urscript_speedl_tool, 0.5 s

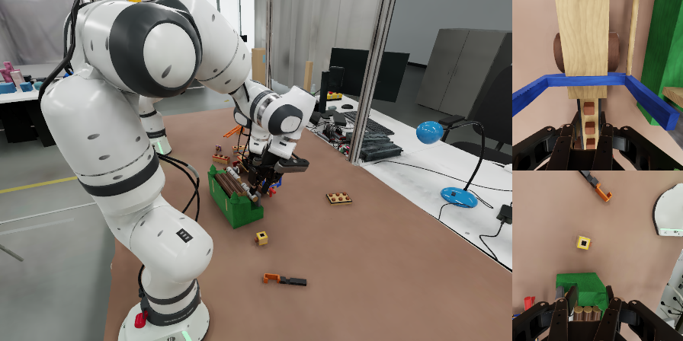R 7 515 693, -37 93 -4, -75 -32 -57, 50. L -14 660 1035, -14 98 16, -87 -5 -49, 32. Camera 716, 0 53 85, 100 0 0

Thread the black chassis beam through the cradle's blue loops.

speedl(in_tool([0.000, 0.000, 0.000, 0.00, 0.00, 0.00]), a=5) # right
rq_move(110) # right
speedl(in_tool([0.003, -0.001, 0.009, 0.00, -0.01, 0.01]), a=5) # left
rq_move(254) # left
